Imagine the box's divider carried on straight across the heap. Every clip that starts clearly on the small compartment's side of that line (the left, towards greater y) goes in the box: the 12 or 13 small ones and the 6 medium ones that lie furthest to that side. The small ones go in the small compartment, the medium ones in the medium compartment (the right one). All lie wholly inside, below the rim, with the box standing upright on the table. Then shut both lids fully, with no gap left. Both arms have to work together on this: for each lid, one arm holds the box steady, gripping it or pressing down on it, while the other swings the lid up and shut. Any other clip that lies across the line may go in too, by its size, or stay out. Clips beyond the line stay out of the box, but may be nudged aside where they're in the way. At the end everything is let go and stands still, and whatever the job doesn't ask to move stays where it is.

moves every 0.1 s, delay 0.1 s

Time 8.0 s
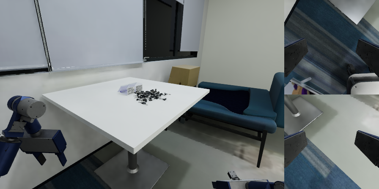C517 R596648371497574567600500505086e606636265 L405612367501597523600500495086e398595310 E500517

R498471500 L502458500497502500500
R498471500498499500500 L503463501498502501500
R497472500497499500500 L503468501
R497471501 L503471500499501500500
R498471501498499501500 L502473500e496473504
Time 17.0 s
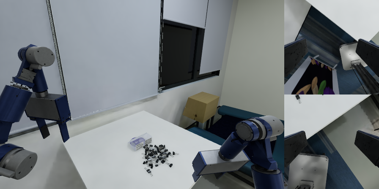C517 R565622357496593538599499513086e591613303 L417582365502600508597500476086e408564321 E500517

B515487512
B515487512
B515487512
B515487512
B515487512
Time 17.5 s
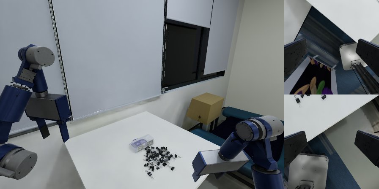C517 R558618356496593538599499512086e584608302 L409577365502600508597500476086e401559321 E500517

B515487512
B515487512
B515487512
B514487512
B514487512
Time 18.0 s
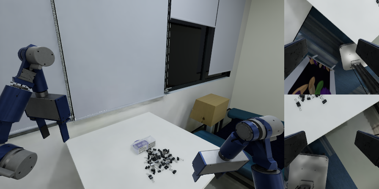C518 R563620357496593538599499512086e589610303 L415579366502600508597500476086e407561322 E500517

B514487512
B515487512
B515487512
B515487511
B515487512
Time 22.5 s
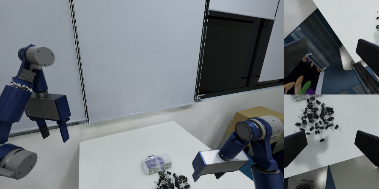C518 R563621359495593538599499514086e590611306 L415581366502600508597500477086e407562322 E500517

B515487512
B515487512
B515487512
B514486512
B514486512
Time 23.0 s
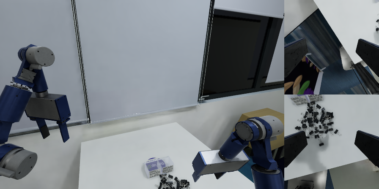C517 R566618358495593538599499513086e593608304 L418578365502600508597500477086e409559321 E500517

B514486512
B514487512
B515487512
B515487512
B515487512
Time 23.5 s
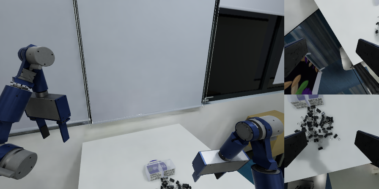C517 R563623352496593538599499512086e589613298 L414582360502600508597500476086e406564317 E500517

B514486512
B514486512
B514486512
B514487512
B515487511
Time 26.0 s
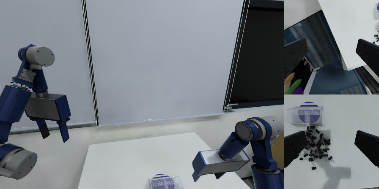C518 R564622358496593538599499513086e591612305 L416581366502600508597500476086e408563323 E500517

B515486512
B515486512
B514486512
B514487512
B514487512
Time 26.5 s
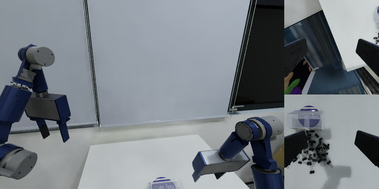C517 R566622353496593538599499513086e593613299 L418582360502600508597500476086e410564316 E500517

B514487511
B514487512
B514487512
B514487512
B514487512
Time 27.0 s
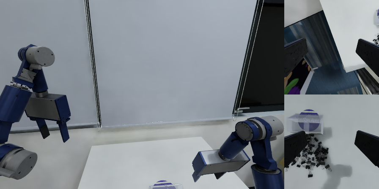C518 R563621357496593538599499513086e589611303 L414581365502600508597500476086e406562321 E500517

B514486512
B514486512
B515486512
B511490508
B507493505
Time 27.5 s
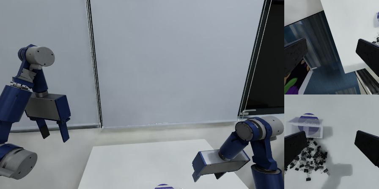C518 R564621357496593538599499513086e590611303 L416580365502600508597500476086e407562321 E500517

hold
hold
hold
hold
E430705
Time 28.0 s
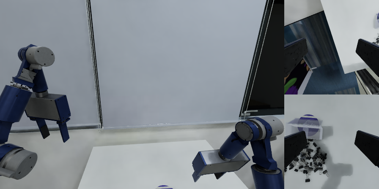C518 R564624356496593538599499512086e590614302 L416583365502600508597500475086e407565322 E499521

E430705
E473661
E498591
E499526
hold
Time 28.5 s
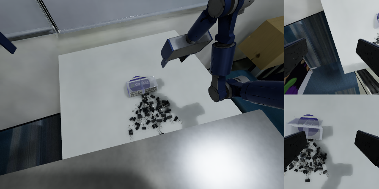C558 R532613362486593535593499537086e571603316 L387572333500600508600500501086e389554289 E486558

hold
R498501498 L501505501501501500500
R496502496 L503511501502502500500
R495502495 L504514501502502500500
R495503495 L504513501502502500500
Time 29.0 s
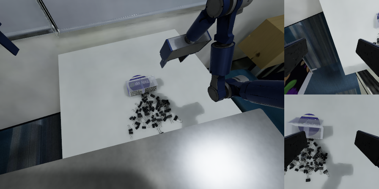C558 R534614362487593535593499537086e573604317 L390576336500599510600500498086e392558291 E486558

R495503495 L504513501503502500500
R495503495499501500500 L504513501503502500500
R495502495 L504513501502503500500e493515496
R495502495 L505513501503503500500e491514495
R495503495 L505513500503503500500
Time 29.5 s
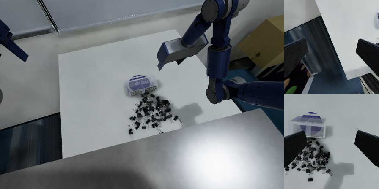C558 R532615359487593535593500536086e571605315 L393583336501599515600500494086e391567290 E486558

R495503495 L505513500503503500500
R495503495 L506512500503503499500
R495503495 L506512500503503499500
R495503495500501499500 L507512500504504500500
R495502495 L507512500504504500500e493515493
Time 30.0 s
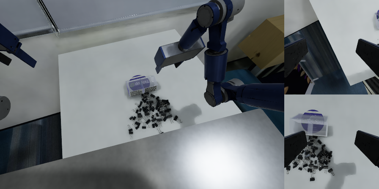C558 R529617356487593534594499535086e570606313 L396589337503598521599500488086e390575287 E486558

R495502495 L507512500503504499500e491514492
R495503495 L506512499503504499500
R495503495499501500500 L508512499504505499500
R495502495e501499500 L508511499505505499500
R495502495e502500500 L508511499504505499500
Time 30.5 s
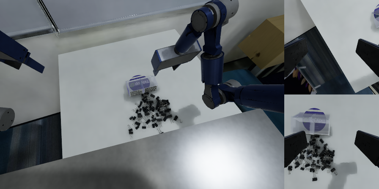C558 R526619354488593534594499534086e568607312 L400595336506596529598500480086e388584284 E486558

R495503495 L509511498504505499500
R495503495 L509510498505505499500e492514490
R495503496 L509510498505505499500e491514489
R495503495 L509510498504505499500
R495502495 L509510498504505498500
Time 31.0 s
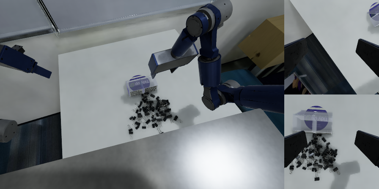C558 R524621351488593534594499534086e568608311 L404601336511593536596500471086e386592279 E486558

R495502495499501500500 L509510498505506498500
R495503495 L509510498505506499500
R495503495 L509510498504505498500
R495503495 L510510498504505498500
R495502495 L510510498504505498500
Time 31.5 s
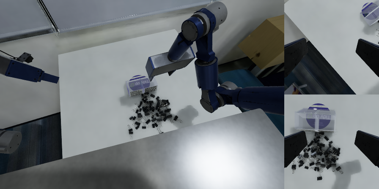C558 R521622349489594533594500533086e566609309 L410606335518589542592500461086e386600273 E486558

R495502495 L510510498504505498500
R495503495 L509510498505506498500
R495503495499501500500 L509510498505506498500
R495502495 L509510498504505497500
R495502495 L510510498504505497500
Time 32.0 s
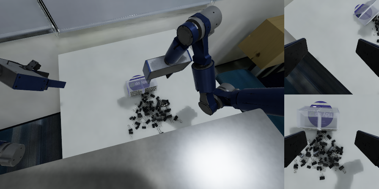C558 R519624346489594533595500533086e565609307 L415611334526584548587500451086e386608266 E486558

R495503495 L510510497504505497500
R495503495 L510510497504505497500
R495503495 L509509498504506497500
R495503495 L509509498504506497500
R495503495499501500500 L510510498504505497500
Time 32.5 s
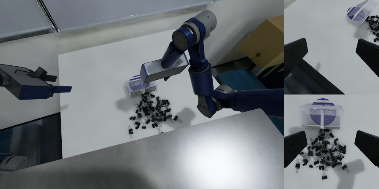C558 R516620348489594533594500534086e563605310 L420611336535578551583500444086e388611260 E486558

R495502495 L510510498503505497500
R495502495 L510510497503505497500
R495503496 L510509497504505497500
R495503496 L510510498504506497500
R495502495 L510510498504506496500
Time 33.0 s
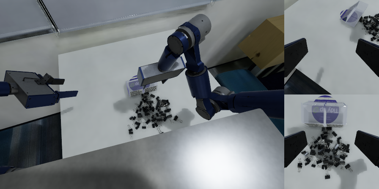C558 R513622345489594532595500533086e562606308 L425616335545572553576500435086e390616251 E486558

R495502495 L510509497503505496500
R495503495500501499500 L510509497503505496500
R495503495 L510509498503505496500
R495502495 L509510498503505496500
R495502495 L509510498503506496500
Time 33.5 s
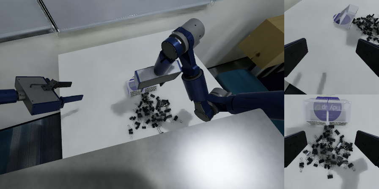C558 R511624343490594532595499532086e560607306 L430621334555565553569500428086e391621244 E486558

R495503495 L510510497503506496500
R495503495499501500500 L510509497503505496500
R495503495 L510509497503505496500
R495502495 L510509498503505496500
R495502495 L510509498503505496500
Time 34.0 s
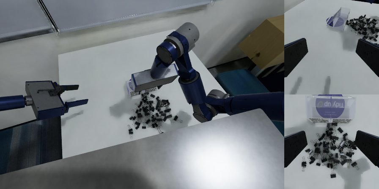C558 R508625340490594531595499531086e559607304 L435626333564558550561501421086e393623237 E486558

R495502495 L510509497502505496500
R495503495 L510510497502506496500
R495503495 L510509498503506495500
R496502495 L509508498502505495500
R497501497 L505505498501503497500
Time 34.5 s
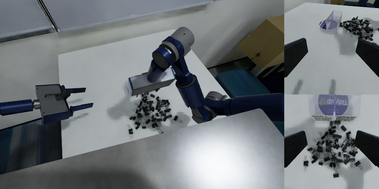C558 R506627337490594531595499531086e557608302 L441631332574550546553500415086e394624234 E486558

R497501498499501500500 L505504499501502498500
R497502497 L507506499502503497500
R497501497 L506506499502504497500
R497501497 L505505498501503497500
R497501497 L506504498501503497500
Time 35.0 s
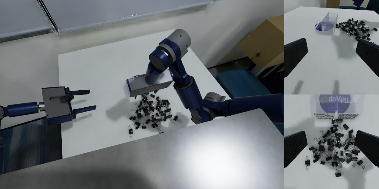C558 R504628336491595531595500530086e556608301 L444634331579545542547500412086e395625233 E486558

R498501497 L505504499501503498500
R498501498 L504503499501502498500
R498501498 L504503500501502498500
R498501498 L504503499500502498500
R498500498 L504502499500502498500
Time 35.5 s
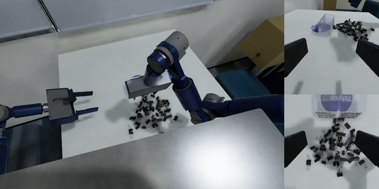C558 R503629335491595531595500530086e556608300 L446637330582541539543500410086e395625233 E486558

R498500498 L503502500
R498501499 L503502500501502499500
R499501499 L503502499
R499500498 L503502499501502498500
R498500498 L503503499
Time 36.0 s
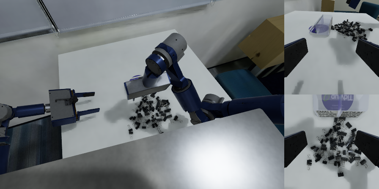C558 R502629334491595530595500530086e556608299 L448638330585538537540500408086e396625234 E486558

R498501499 L503502499500502498500
R498501499 L503502500
R499500498 L503502500501501499500
R499500498499501500500 L503502499501502499500
L503502499
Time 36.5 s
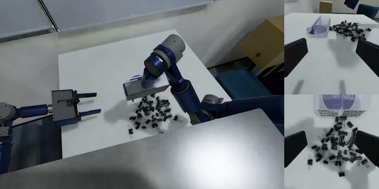C558 R502630333491595530595500530086e555609299 L449639330587536535537500407086e396625234 E486558

hold
hold
hold
hold
R498503495499500499460
R496506490498501499460
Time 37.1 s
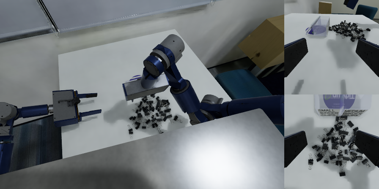C558 R501630333491595530595500530075e555609298 L450640330587535534537500407086e396625234 E486558

R495507489498501499463
R496508489497501499476
R496508488497501500490
R496507488498501500500
R496507489498500499500
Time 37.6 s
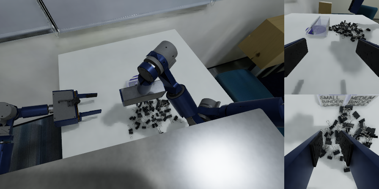C558 R499634327493596525596500527029e553609295 L450640330587535534537500407086e396625234 E486558

R496507490497500499500
R496507489497501499500
R496507488497501499500
R496507489
R496508489498501500500
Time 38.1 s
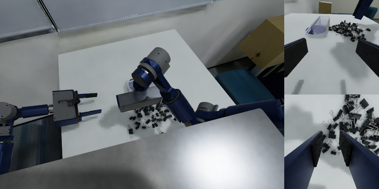C558 R497638321495598521596499526028e552610291 L450640330587535534537500407086e396625234 E486558

R496508488497501499500
R495507488497501499500
R495507489497501500500
R496507490497501500500
R496507489498501499500
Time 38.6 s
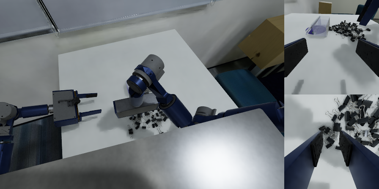C558 R495643315496599516597500524028e550611287 L450640330587535534537500407086e396625234 E486558

R496507488498501499500
R496507489497501499500
R496508489497501499500
R496508488497501500500
R496507488497500500500
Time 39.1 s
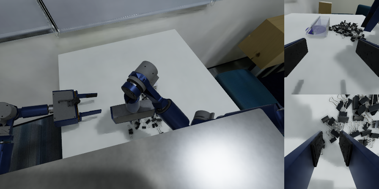C558 R493647309498599512597499522028e549612284 L450640330587535534537500407086e396625234 E486558

R496507489498500499500
R496507490498501499500
R496506490497501500500
R497505491
R497505492498501499500
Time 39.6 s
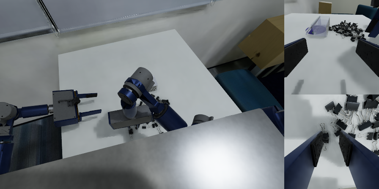C558 R491650304499600507598500521028e548612280 L450640330587535534537500407086e396625234 E486558

R498505493
R498504494
R498503494499500500500
R498503495
R498503495498500500500
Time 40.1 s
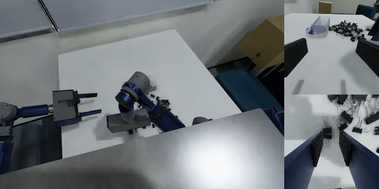C558 R490653301500600505598499521028e548612278 L450640330587535534537500407086e396625234 E486558

R498502495
R498502496
R498502497499501500500
R499502497
R499502496
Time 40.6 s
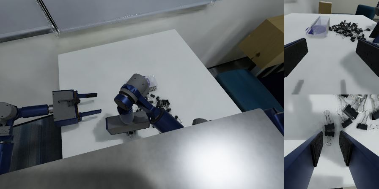C558 R489654298500600503598500520028e547613277 L450640330587535534537500407086e396625234 E486558

R499502496
R499502497499500500500
R499502497
R498502496499500499500
R498502496
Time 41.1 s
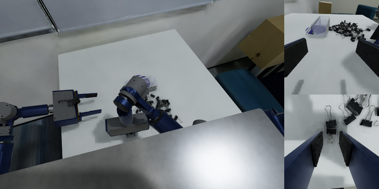C558 R489656297500600502598500520028e547613276 L450640330587535534537500407086e396625234 E486558

R498501497499501500500
R499501498
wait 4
R501500501
R501501503
R501501504
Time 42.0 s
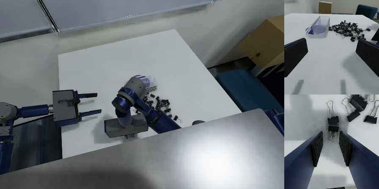C558 R488656296500600501598500519028e547613275 L450640330587535534537500407086e396625234 E486558

R501501504
R501501502
R501501502
R501501503
R501502504
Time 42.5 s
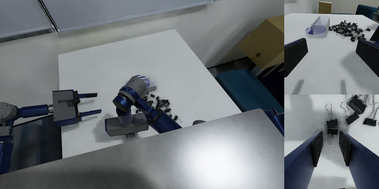C558 R488657297500600501598500518028e547613276 L450640330587535534537500407086e396625234 E486558

R501502504
R501503503
R500504501500499500500
R500504501
R500502501
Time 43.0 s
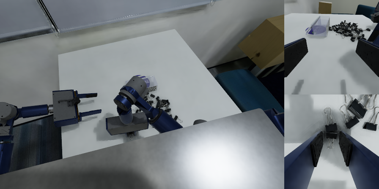C558 R488659298500600501598500519028e548613276 L450640330587535534537500407086e396625234 E486558

R500502500
R501504500
R501504500
R500503500
R500500500
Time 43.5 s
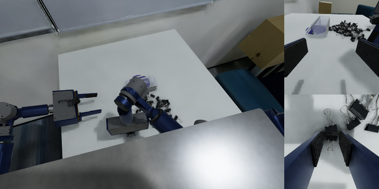C559 R490667293500600501598500518028e549621270 L452647324587535533536500407086e397632230 E486558

R500500500
R500500500
R501499500
R501498500
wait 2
R500500501500500500481
R500500501500500500481
R500500500500500500491
R500500500500500500491
R500499500500500500491
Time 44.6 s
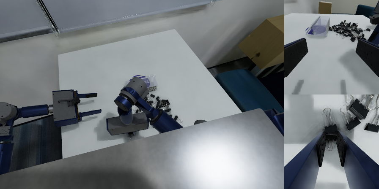C559 R490667293500600501598500518018e549620270 L452647324587535533536500407086e397632230 E486558

R500493501
R500486501
R500477509
R501470518
R501466524
R500465526
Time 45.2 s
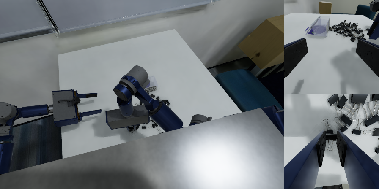C559 R491657298501600501598499518018e546617274 L452647324587535533536500407086e397632230 E486558

R499479515
R499494504
hold
hold
R501500506
R501499512501499500490
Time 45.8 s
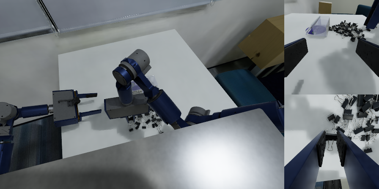C559 R491650303500600501598500517018e543613279 L452647324587535533536500407086e397632230 E486558

R501499514
R501500514501499500490
R502500515502499501490
R502500515
R501500514
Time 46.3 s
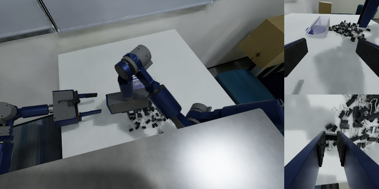C559 R492650310500600503598500519018e544612283 L452647324587535533536500407086e397632230 E486558

R501499512501500500490
R501499513502499500490
R501500514
R501500515
R502500515501499500490
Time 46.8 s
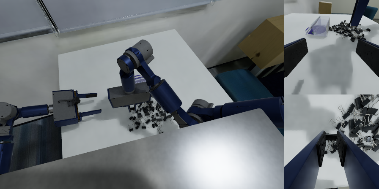C559 R492650317499600505598500520018e545611286 L452647324587535533536500407086e397632230 E486558

R502500514502499500490
R501499514
R501499514501499501490
R501500513
R502500513501500500490
